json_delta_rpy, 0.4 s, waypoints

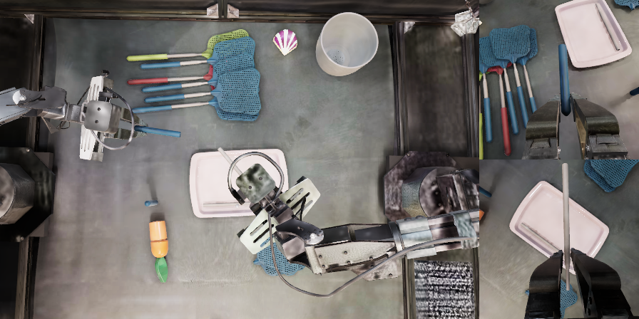R -2 -74 157, 33 27 -90, 65 -76 1, 7. L 131 159 121, -9 -73 -68, -99 15 -4, 11. Camera 0 -9 854, 10 -4 -99, 1 -100 4

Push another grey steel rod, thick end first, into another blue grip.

{"right": {"position": {"x": 16.1, "y": 4.7, "z": 8.5}, "rotation": {"roll": 0.2, "pitch": 0.0, "yaw": 18.4}, "grip": 0.00}, "left": {"position": {"x": 3.8, "y": -13.3, "z": -7.1}, "rotation": {"roll": -14.4, "pitch": 4.4, "yaw": -10.9}, "grip": 0.00}}
